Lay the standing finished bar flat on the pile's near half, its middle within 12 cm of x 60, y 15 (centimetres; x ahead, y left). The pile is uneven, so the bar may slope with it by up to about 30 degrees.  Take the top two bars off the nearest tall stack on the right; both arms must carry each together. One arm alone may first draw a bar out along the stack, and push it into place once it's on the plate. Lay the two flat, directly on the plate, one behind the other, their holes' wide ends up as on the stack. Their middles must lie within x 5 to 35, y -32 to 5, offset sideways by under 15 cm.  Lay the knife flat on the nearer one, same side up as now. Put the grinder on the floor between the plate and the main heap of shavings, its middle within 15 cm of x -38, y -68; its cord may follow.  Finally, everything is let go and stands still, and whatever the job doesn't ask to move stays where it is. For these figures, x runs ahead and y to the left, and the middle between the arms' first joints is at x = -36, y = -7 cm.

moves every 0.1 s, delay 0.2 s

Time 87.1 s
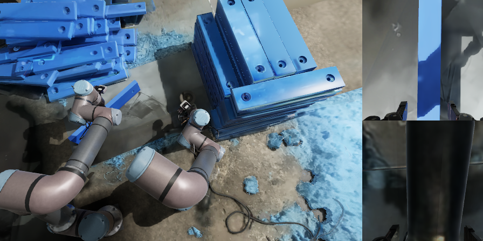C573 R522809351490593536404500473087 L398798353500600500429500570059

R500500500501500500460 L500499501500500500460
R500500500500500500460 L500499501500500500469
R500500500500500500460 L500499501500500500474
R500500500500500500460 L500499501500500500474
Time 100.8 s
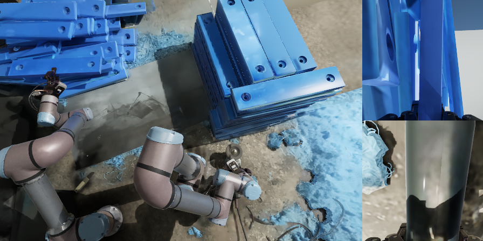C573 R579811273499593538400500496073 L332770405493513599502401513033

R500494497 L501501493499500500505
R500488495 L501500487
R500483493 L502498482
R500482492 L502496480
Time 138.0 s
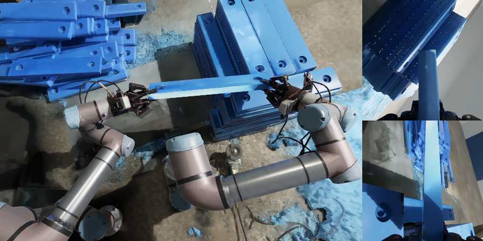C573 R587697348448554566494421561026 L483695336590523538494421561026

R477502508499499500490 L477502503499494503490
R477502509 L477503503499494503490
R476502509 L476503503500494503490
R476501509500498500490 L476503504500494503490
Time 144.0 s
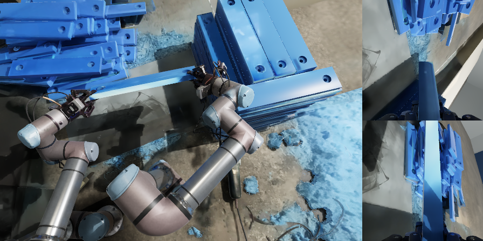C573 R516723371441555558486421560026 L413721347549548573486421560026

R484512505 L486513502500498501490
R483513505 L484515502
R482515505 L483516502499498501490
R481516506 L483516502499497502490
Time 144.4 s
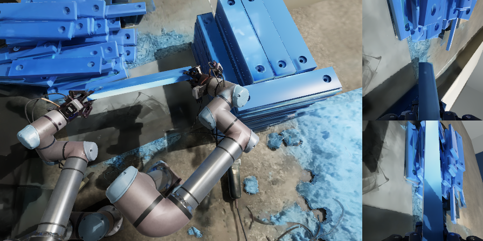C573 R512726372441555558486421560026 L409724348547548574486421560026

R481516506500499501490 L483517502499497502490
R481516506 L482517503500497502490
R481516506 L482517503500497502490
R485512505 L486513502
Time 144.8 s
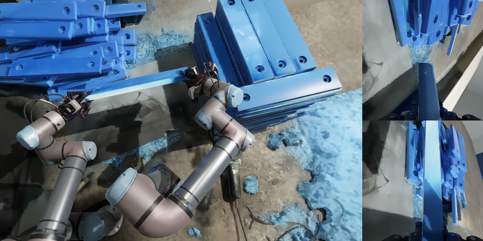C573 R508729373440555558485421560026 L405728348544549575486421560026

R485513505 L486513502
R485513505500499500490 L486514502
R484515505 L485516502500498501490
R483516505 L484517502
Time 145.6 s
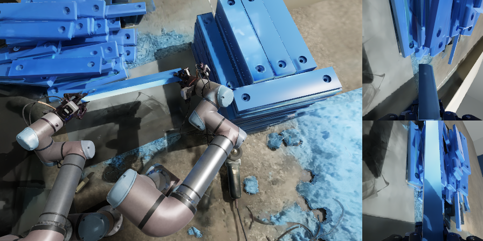C573 R500736376440555557485421560026 L398735350540550576485421560026

R486513504 L487514502
R486513504 L487514502500498501490
R485514504 L487514502
R484515505 L486516502500498501490
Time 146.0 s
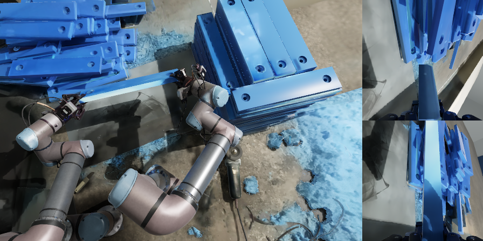C573 R496740377439555557484421560026 L394738350539551577485421560026

R483517505500499500490 L484517502499498502490
R482517505 L484518502499497502490
R482517505 L483518502499497502490
R482518505 L483518502
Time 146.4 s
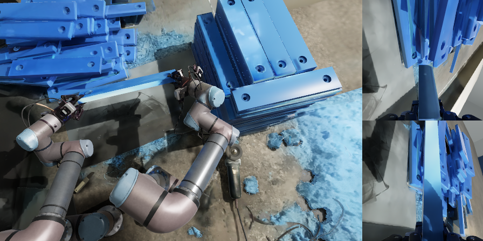C573 R493743378439555557484421560026 L390742351537551577484421560026

R481518506 L483518502
R486514504 L487514502
R486514504 L488515502500498501490
R486514504500499500490 L488515501
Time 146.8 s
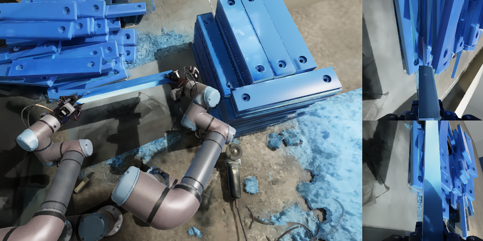C573 R489747379439555556484421560026 L386746351534552578484422560026

R484515505 L486516502
R483517505 L485518502500498501490
R482518505 L484518502
R482518505 L484519502500498501490
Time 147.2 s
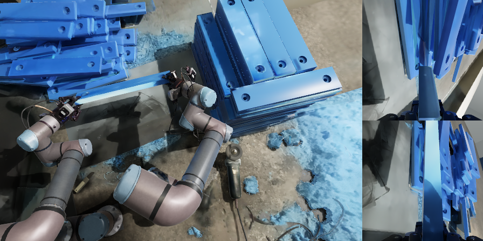C573 R486750380439555556484421560026 L383749352533553578484421560026

R482518505500499501490 L484519502500498501490
R482518505 L484519502500498501490
R486514504 L488514501
R486514503 L488515501499498501490
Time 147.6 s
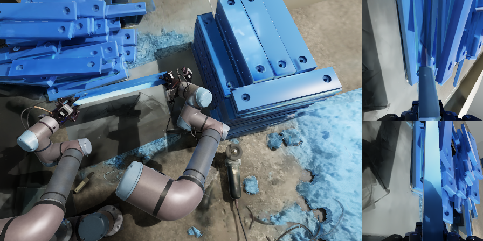C573 R482755381438555556483421559026 L379753353531553579483421559026

R486515503 L488515501
R484516504500499500490 L486517501499498501490
R483517504 L485518501
R483518504 L485519501500498502490
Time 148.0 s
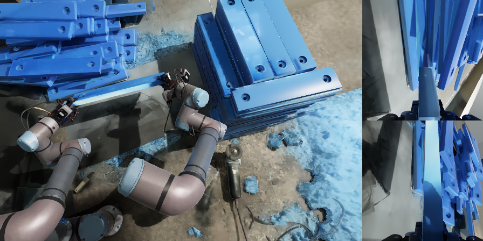C573 R478758382438555556483421559026 L376757353529554579483421559026

R482518504 L485519502
R483519504 L485519502500498502490
R482519504500499500490 L484520502
R486515503 L488515501
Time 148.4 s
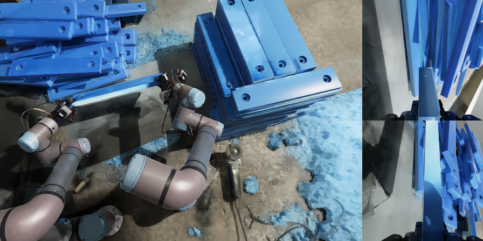C573 R474762383438555555483421559026 L372761353527554579483421559026

R486515503 L488516501500498501490
R486516503 L489516501
R486517504 L488517501
R485519503 L487519501500498501490
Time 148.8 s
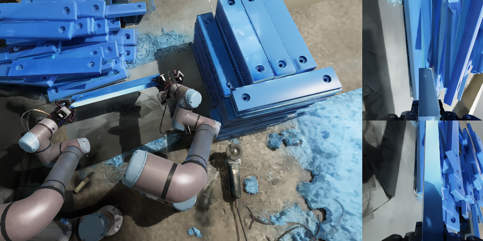C573 R471766384438555555482421559026 L369765354525555580483421559026

R484520503500499501490 L486520501
R484520503 L486520501500498501490
R483520503 L486520501
R483520504 L486520501499498501490
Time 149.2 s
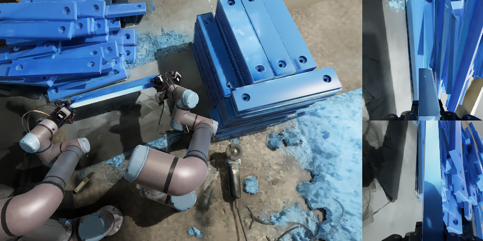C573 R468770385437555555482421559026 L366769354524555580483421559026

R487515503 L489516501
R488516502 L490516501
R489517502 L490517501
R488519501 L490519501500499501490
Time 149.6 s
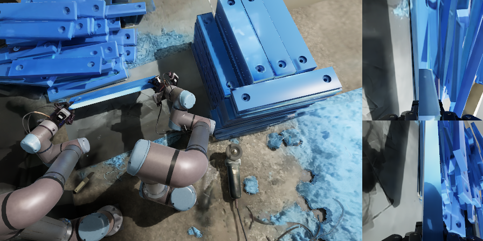C573 R464775386437555555482421559026 L362774355522555580482421559026

R488521501500499500490 L490521501
R488522501 L490522500
R487522501 L489522500500499501490
R487523501 L489522500
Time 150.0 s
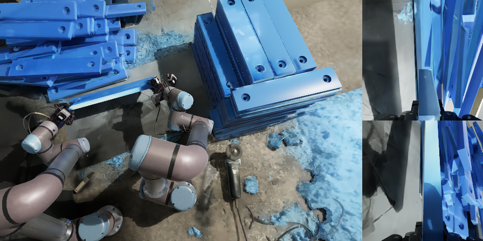C573 R462779386437555554482421559026 L360778355521556580482422559026

R487523502 L489522500
R489523501 L491522500500499500490
R490524500 L492523500
R492523500 L494523500
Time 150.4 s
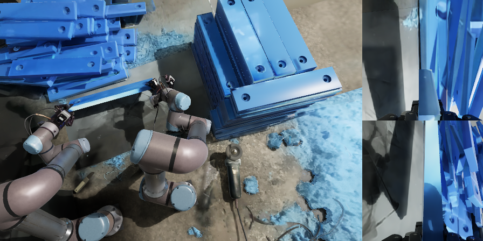C573 R459784387437555554482421559026 L357783355520556580482422559026

R493522499 L495522499
R494521499 L495520499
R494519499 L496518499
R495518499 L496517499
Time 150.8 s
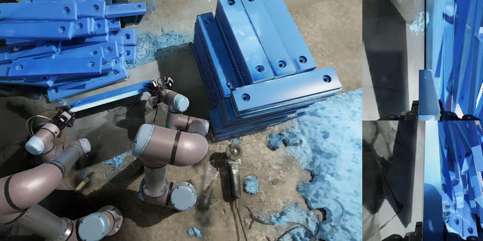C573 R457789387437555554481421559026 L356789355519556580482422559026

R495516499 L497515499
R496515499 L497514499
R496513499 L498513499
R496512499 L498511499
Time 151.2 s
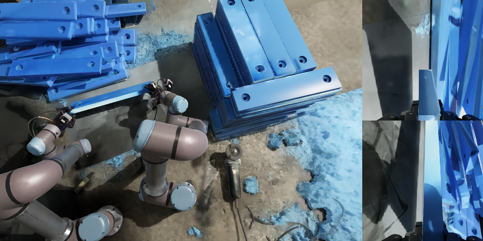C573 R456794387437555554481421559026 L355793355519556580482422559026

R497509499 L498509500
R497508499 L499508500
R497508499 L499507500
R497508499 L499507499
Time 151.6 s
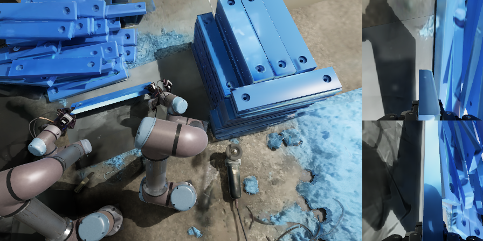C573 R456796387437555554481421559026 L354795355519556580482422559026

R497508499 L499507499
R498507499 L499506499
R498507499 L499506499
R498506499 L500505500
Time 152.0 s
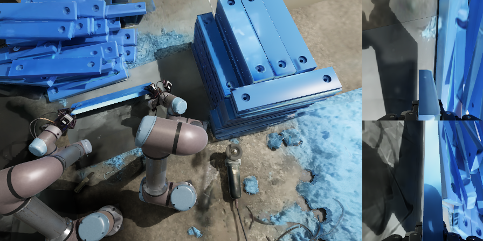C573 R455798387437555554482421559026 L354797354519556580482422559026

R498506499 L500505500
R498505499 L500505500
R498505499 L500505500
R498505499 L499504499
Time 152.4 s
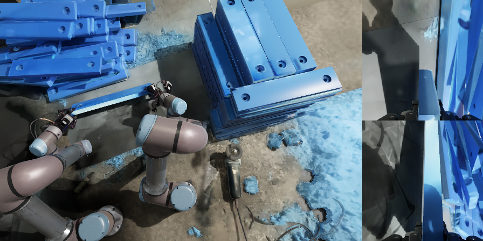C573 R455799386437555554482421559026 L353798354519556580482422559026

R498505499 L499504499
R498505499 L499504499
R498505499 L500504499
R498505499 L500504500
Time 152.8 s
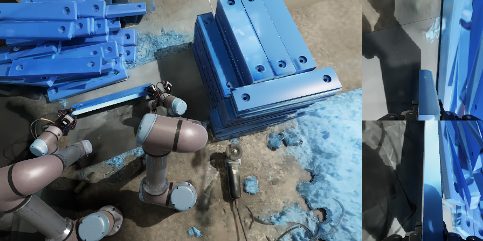C573 R455800386437555554482421559026 L353799354519556580482422559026

R498505499 L500504500
R498504499 L500504500
R498503499 L500503500
R498502499 L500502499
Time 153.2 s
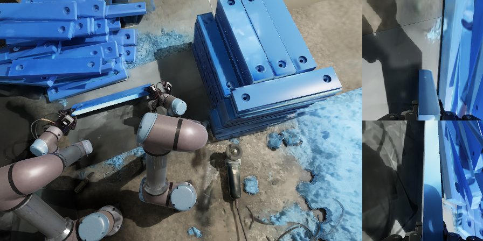C573 R455801386437555554482421559026 L353800354519556580482422559026

R498502499
R498502499
R499501499
R499501499
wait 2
R499502500500499501514 L501502500500500500514
R499503500500499501514 L501503500500500500514
